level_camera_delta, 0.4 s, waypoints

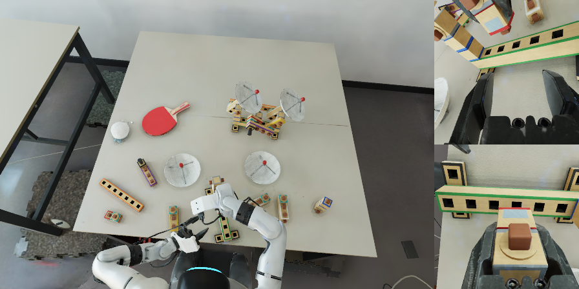R 26 938 229, -4 100 -3, -25 1 97, 31. L -41 973 181, 77 25 59, 42 49 -76, 50. Camera 1050, 1 88 47, 100 -1 0

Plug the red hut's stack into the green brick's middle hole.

R504514505501503496469 L499514494495496499502
